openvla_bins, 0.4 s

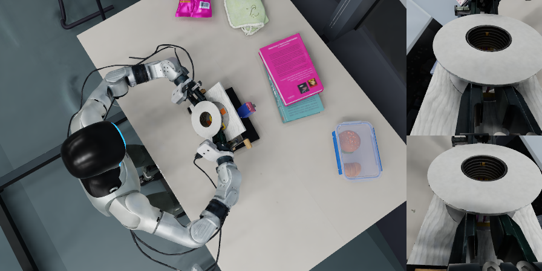R 42 -17 1104, -21 -83 51, 64 -51 -57, 13. L 8 -88 1122, 65 76 7, -64 50 59, 13. Camera 1229, 0 -24 -97

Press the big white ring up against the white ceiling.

129 128 130 128 128 128 32 129 128 129 128 128 128 35
